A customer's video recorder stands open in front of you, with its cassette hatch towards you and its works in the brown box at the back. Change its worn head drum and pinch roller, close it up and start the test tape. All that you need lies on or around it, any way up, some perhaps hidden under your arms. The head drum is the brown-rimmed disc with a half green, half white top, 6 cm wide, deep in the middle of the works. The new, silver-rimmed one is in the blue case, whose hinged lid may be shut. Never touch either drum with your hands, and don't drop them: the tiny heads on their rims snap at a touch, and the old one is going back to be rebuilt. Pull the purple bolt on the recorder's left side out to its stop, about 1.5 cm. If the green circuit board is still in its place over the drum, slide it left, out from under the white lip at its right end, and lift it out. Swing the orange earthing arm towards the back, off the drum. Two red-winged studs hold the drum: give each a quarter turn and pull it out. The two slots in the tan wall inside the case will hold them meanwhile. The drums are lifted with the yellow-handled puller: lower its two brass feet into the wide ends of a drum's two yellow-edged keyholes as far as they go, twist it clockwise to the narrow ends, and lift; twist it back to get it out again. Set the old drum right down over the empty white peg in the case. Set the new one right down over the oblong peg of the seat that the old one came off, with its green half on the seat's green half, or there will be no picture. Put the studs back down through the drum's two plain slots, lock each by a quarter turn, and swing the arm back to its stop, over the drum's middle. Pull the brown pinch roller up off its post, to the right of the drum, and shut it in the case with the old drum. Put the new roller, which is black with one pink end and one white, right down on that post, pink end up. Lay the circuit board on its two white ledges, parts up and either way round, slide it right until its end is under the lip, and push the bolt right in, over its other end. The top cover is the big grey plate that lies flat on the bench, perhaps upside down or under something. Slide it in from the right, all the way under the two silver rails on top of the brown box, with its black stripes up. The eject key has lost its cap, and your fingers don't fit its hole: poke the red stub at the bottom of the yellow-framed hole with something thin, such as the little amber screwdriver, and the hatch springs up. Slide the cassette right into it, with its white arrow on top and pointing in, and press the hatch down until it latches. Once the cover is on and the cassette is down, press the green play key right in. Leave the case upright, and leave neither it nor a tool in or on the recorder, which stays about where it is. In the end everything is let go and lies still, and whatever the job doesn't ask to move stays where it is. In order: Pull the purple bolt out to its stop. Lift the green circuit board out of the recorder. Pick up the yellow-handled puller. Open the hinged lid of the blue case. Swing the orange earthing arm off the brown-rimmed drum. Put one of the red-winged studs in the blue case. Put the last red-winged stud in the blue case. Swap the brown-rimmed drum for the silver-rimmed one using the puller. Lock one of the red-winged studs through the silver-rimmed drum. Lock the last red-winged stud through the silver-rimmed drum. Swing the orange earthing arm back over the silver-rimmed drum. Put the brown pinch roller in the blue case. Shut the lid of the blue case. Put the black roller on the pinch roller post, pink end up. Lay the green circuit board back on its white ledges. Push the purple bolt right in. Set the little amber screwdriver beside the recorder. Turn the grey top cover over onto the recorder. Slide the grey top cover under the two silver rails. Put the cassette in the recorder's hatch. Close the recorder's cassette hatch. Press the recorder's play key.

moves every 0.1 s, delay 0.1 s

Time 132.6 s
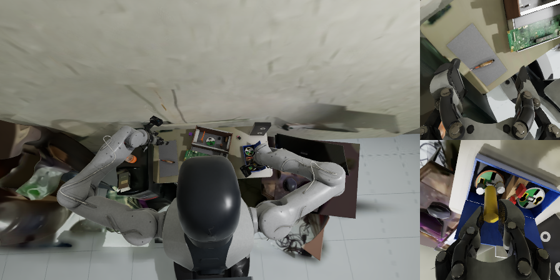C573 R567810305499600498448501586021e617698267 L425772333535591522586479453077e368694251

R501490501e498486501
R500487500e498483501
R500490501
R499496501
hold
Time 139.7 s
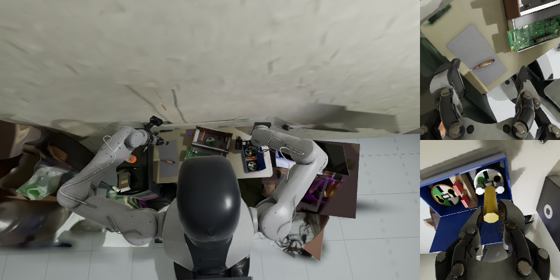C573 R564810331498600500514500599021e594687289 L425772333535591522586479453077e368694251

R500500499500511500490
hold
hold
hold
R500493499
R500487499
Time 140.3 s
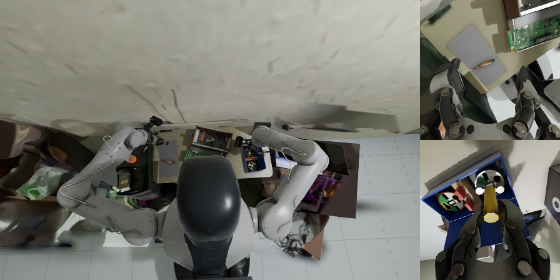C573 R564810331498600500527500596021e596687287 L425772333535591522586479453077e368694251

R500476500
R500468500
R495457504
R490449505
R480447509e505482488
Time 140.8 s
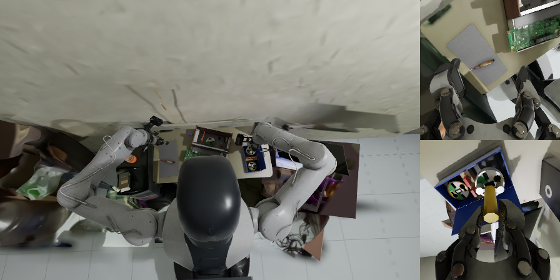C573 R563795330498600499527502596021e598680284 L425772333535591522586479453077e368694251

R473450511e499485493
R465469511
R464485511
R464493510
R478496507
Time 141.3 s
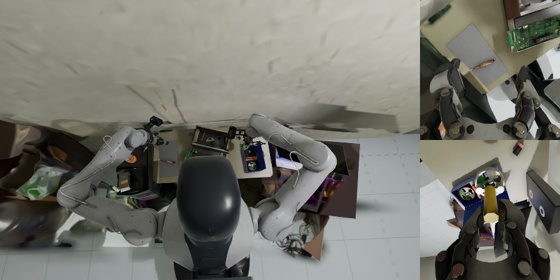C573 R549779334498600500528501596021e594674284 L425772333535591522586479453077e368694251

R478499507501498500490e489505510
R471500508e484508513
R462500509
R476500506
R477500506
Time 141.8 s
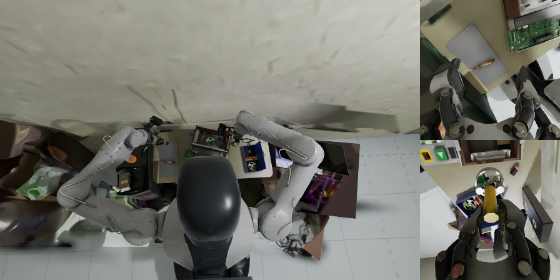C573 R535778338497600501526500597021e585675290 L425772333535591522586479453077e368694251

R470500509
R462499510
R476500506e486508508
R476500506e486510508
R470501508
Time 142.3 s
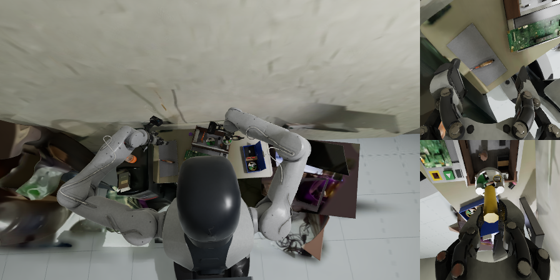C573 R523778342498600501526500597021e575678295 L425772333535591522586479453077e368694251

R462500509
R475500506
R477507506501499500490
R473514508
R469516506
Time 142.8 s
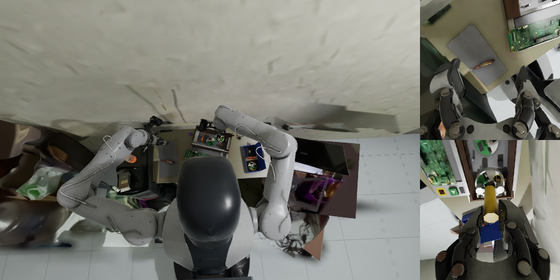C573 R509780346498600501526499597021e565683298 L425772333535591522586479453077e368694251

R480510503e486516505
R489513502e494516504
R492516502
R493517501
R493513501
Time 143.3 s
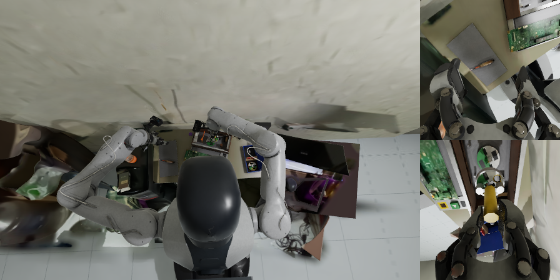C573 R502788347498600501526500597021e558690301 L425772333535591522586479453077e368694251

R495511501
R496508501
R497507501
R497506501
R497506501
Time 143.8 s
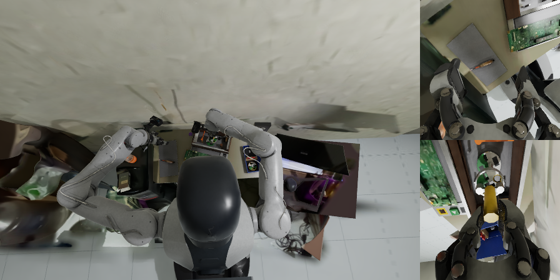C573 R500792348498600501526500597021e555694301 L425772333535591522586479453077e368694251

R497506501
R497505501
R498503500
hold
hold
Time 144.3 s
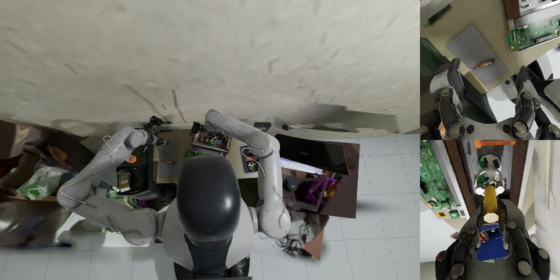C573 R499795348498600501526500597021e553696301 L425772333535591522586479453077e368694251

hold
R495510502
R492519503
R494517500
R496514499
R497513501
R498513500
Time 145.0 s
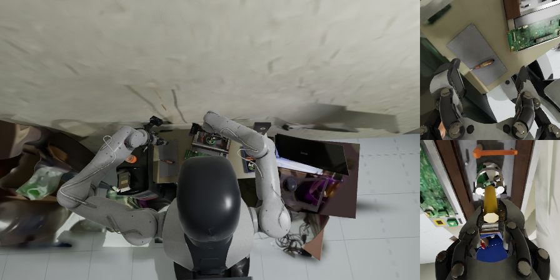C573 R497801349498600501526499597021e550701302 L425772333535591522586479453077e368694251

R498511500
R499509500
R500507500
R500506500
R499506500
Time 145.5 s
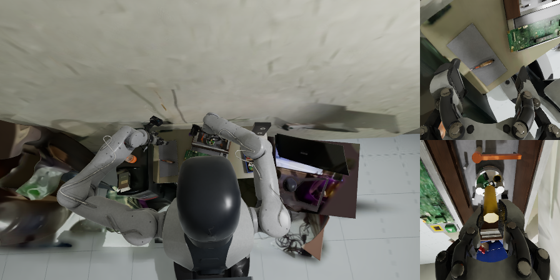C573 R496806349498600501526499597021e548704301 L425772333535591522586479453077e368694251

R499506500
R500506500
R500503500
R500503499
R501503499
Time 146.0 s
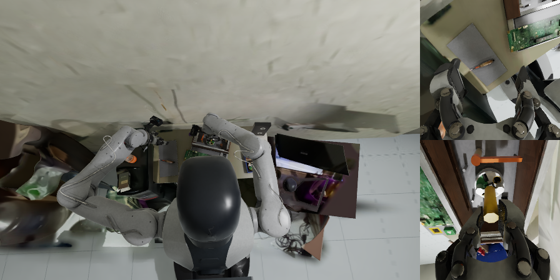C573 R496808349497600501526499597021e547705301 L425772333535591522586479453077e368694251

R501503499
R501503499
R501503499
R501503499
R501503499
R501503499
R501503499
R501503499
R501503499
R501503499
R501500499500496499490
R501497499500493499490
R501497499500488500490
R500498500500484500490
R501499501500483500490
R500499501500483500490
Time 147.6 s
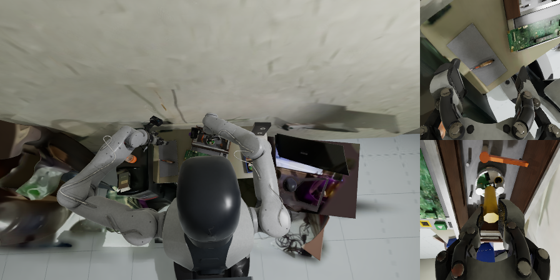C573 R496807348498600501505500600021e547704301 L425772333535591522586479453077e368694251

R500499501500483500490
R500499501500482500490
R501499501500482500490
R500499501500483500490e502503500
R500499501501483499490e502503500
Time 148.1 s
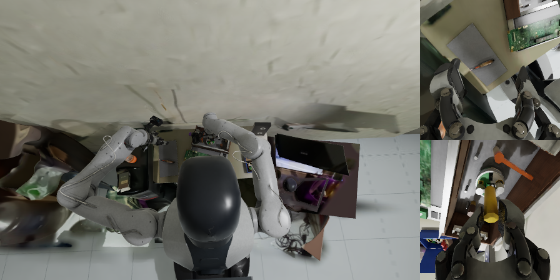C573 R496807349498600500472500596021e546704301 L425772333535591522586479453077e368694251

R499500499500484500490
R500500499499491501490
hold
hold
hold
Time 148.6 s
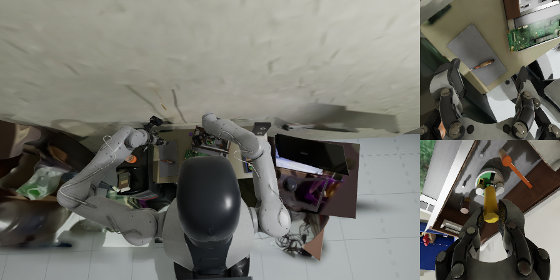C573 R496807348498600499455500589021e547705301 L425772333535591522586479453077e368694251

hold
R501500501500498500490
R500500501500495501490
R500497500500497501490
R500494500
R500489500
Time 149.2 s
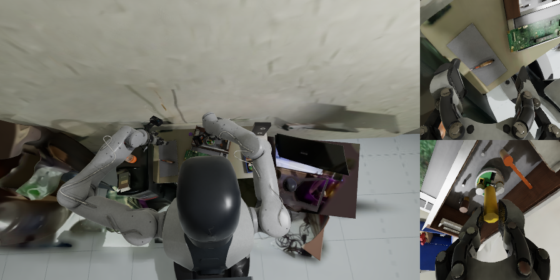C573 R496807349497600499452500588021e547704301 L425772333535591522586479453077e368694251

R500486501e497484500
R500491501e496487499
R501496503
hold
hold
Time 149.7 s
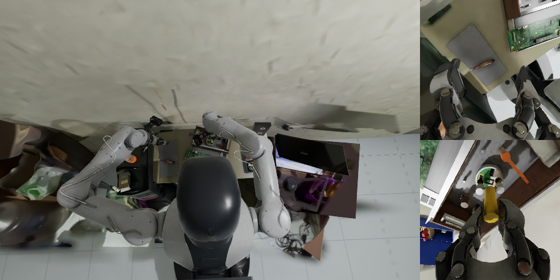C573 R496803349497600499452499588021e547699301 L425772333535591522586479453077e368694251

hold
R500477499
R501455499501501501490
R506464499504509505490
R512484497506515508490
R517497490504515508490
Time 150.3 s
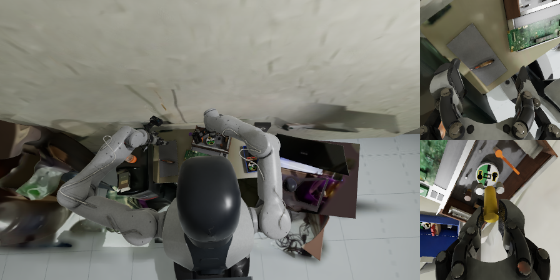C573 R496792348492600503460494592021e553690301 L425772333535591522586479453077e368694251

R517498490504516508490
R516499490504516508490
R516500490505516508490
R516500490505516508490
R515500489504516508490e536505491
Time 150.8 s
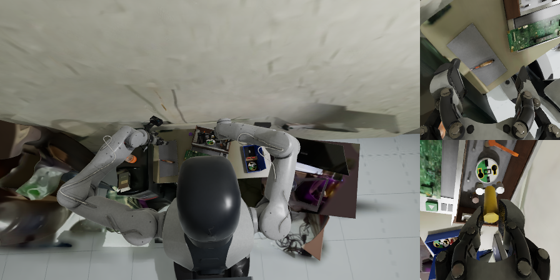C573 R504791344480596517491480598021e571685298 L425772333535591522586479453077e368694251

R514499490504516509490e536508490
R513500489504516509490
R514500488504515509490
R514501488504515509490
R515501489504516508490
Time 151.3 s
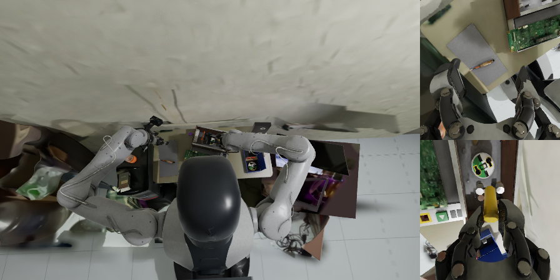C573 R510790340472590533523472593021e586688293 L425772333535591522586479453077e368694251

R514501489504516508490
R513501488505516509490e525518487
R513502488504516509490e525520486
R512502487504516509490
R513501489505516509490
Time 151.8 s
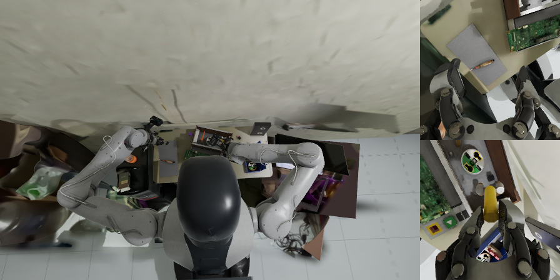C573 R518790335472582551554470578021e598695287 L425772333535591522586479453077e368694251

R512502488504515509490
R513502489504515509490
R513501488504516509490
R513502488504516509490
R512502488504516509490e523550467
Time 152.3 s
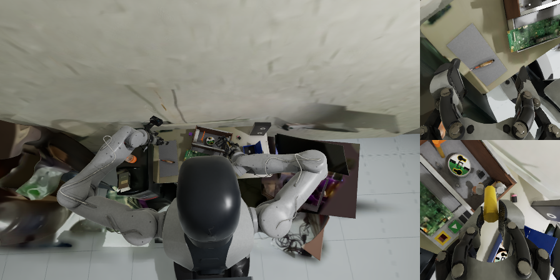C573 R524790331477572566579473556021e606706280 L425772333535591522586479453077e368694251

R513503488504516509490e526585438
R520506486503520510490
R525507485503522510490e506584416
R530508484504525511490e496579408
R534510483504527511490e486572403
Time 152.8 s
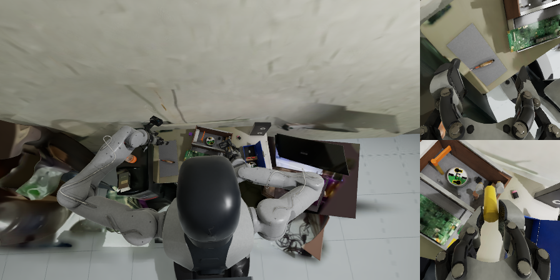C573 R526788328482562576591482537021e611734259 L425772333535591522586479453077e368694251

R536513481504528511490e477564400
R536517480504528512490e469553402
R532531479502525511490e465539412
R525542480501521509490e463527428
R511545486499511505490
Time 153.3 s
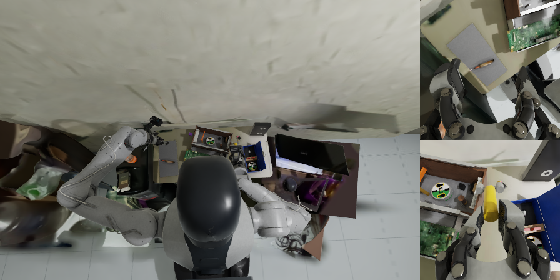C573 R537793323502552585600497500021e601757225 L425772333535591522586479453077e368694251

R502541493498503502490
R501533498e476509477
R501526499e474509476
R502521497
R502517498
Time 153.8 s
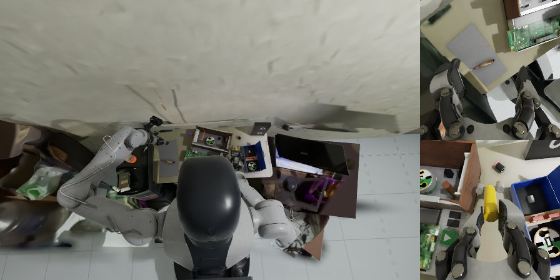C573 R539810321505553585600500495021e588763211 L425772333535591522586479453077e368694251

R501513500e484504488
R500511500e482504486
R501510498
R501508499
R501506500
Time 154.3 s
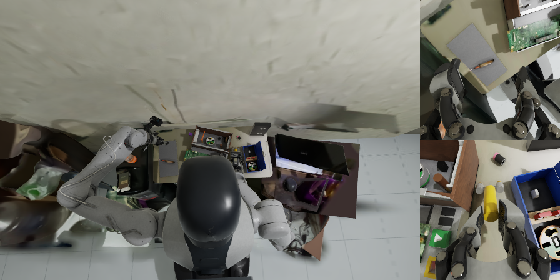C573 R539816321505553585600500494021e582764206 L425772333535591522586479453077e368694251

R500506500e488502492
R500506500e487502491
R501506499
R501502500
hold
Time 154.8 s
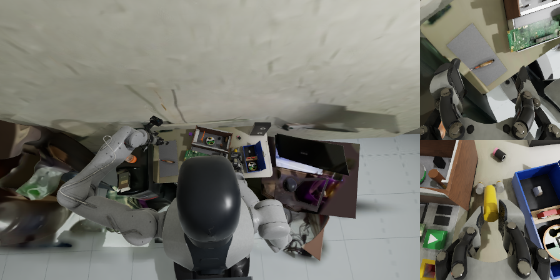C573 R539819321505553584600500494021e579765204 L425772333535591522586479453077e368694251

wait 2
R500507498501500500506
R500514496
R500514495
R500511496
R500511495
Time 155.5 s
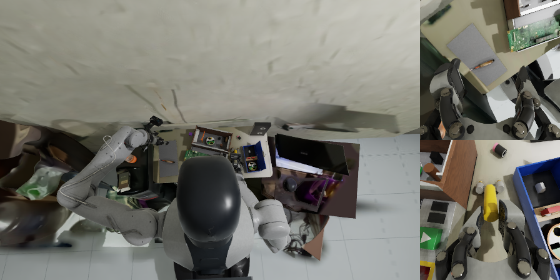C573 R539822320505552585600500494022e577765204 L425772333535591522586479453077e368694251

R500512493
R500510494
R500509495e494500495
R500509496e493500496
R501509496
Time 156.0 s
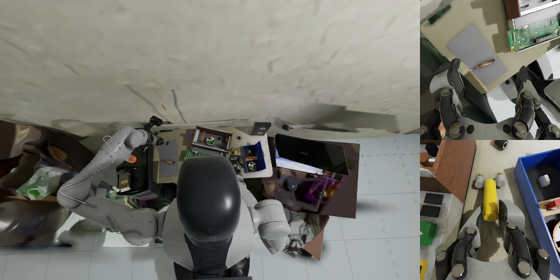C573 R539826318505552585600500494022e576765203 L425772333535591522586479453077e368694251

R501509496
R500508496
R500505497499500500523
R500503498499500500523
R500502498499500500516
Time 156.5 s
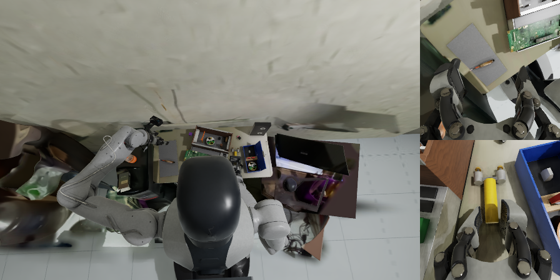C573 R539828317505552585600500494034e574765202 L425772333535591522586479453077e368694251

R500501499
hold
hold
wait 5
R500484493
R499467487
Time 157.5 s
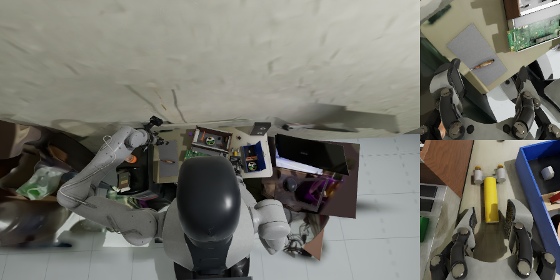C573 R539828317505553585600500494044e576765202 L425772333535591522586479453077e368694251

R500467490498494497500
R503475494495488494500
R507485499494485492495
R509493502494484492495
R510496504494484491493
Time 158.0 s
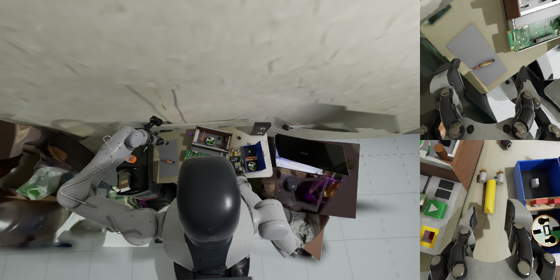C573 R540817312496561580599492511041e588759202 L425772333535591522586479453077e368694251

R510496505494484491500
R509496505494484491495e523490517
R510497506494485491500e520490517
R510497506494485492495
R510496506494485492500
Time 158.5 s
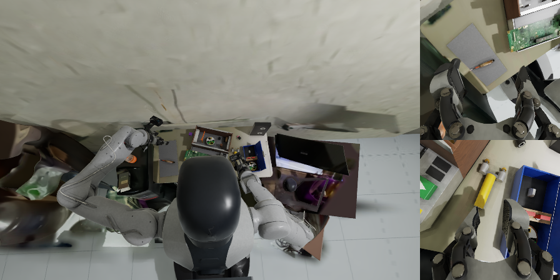C573 R543817313484572567590482541033e601754211 L425772333535591522586479453077e368694251

R511496505494485491495
R510496505494484491500
R510496506494484491495
R511497507494485491500
R510497506493485491500
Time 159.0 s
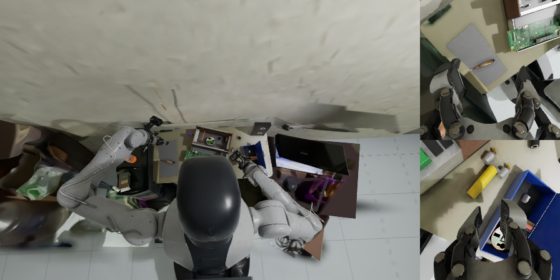C573 R547816314478583551570477567027e609749221 L425772333535591522586479453077e368694251

R510497506493485492500
R510497507494485492500
R510498506494485491500
R509497506494485492495
R509497506494485492495
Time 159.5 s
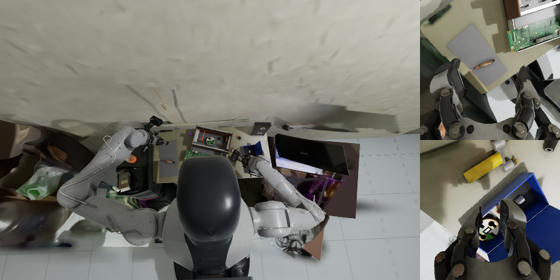C573 R551816314480592532544479587025e612746232 L425772333535591522586479453077e368694251

R509498506494486492495
R508497506493486492500
R507497506493485492500
R506497507494485493500
R503498506497492496500
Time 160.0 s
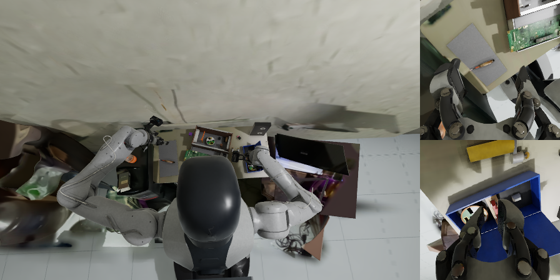C573 R556816315488598514515488598019e611746243 L425772333535591522586479453077e368694251

R503498505497493496500e503489520
R504499502495489495500e503486524
R508497505496490494500
R507497505496490494500
R505499504495488494500
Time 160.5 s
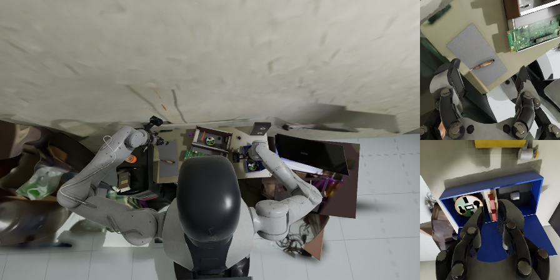C573 R559815316495600504497495600019e611743251 L425772333535591522586479453077e368694251

R503499504496491496500e500487520
R500499504498496499500e503487514
R503498504
R501499502
hold
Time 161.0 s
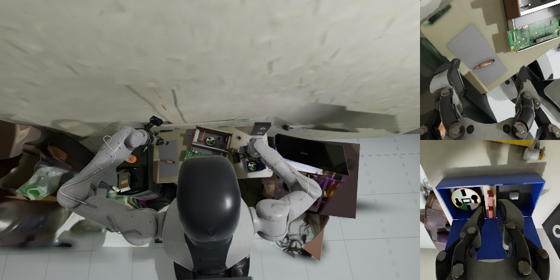C573 R560815317500600499487501599019e610740257 L425772333535591522586479453077e368694251

hold
R501506501
R501511501501501500500
R500512499
R499510498e502492507
R499508500e503488510
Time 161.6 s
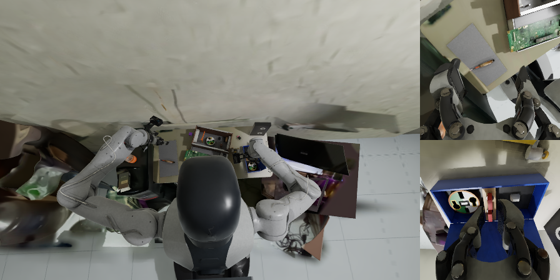C573 R560819317499600500488500599019e610741257 L425772333535591522586479453077e368694251

R504504502
R502504502
R501506501
R500507500e501493507
R498506499e501491509
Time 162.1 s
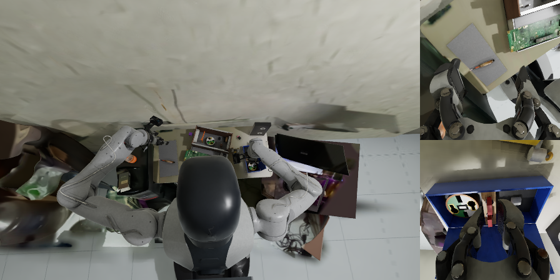C573 R560822317499600500488500599019e610738259 L425772333535591522586479453077e368694251

R503501502500500498480
R502499502501501499480
R500500501500501500491
R499500501500500500494
R499500501500500500494
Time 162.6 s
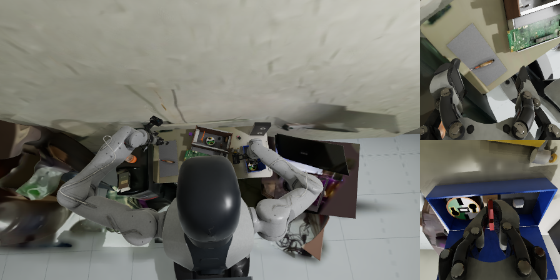C573 R560823317500600500489500599007e611736261 L425772333535591522586479453077e368694251

R499500500500500500494
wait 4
R499489500
R499478500
R499462504
R497452505
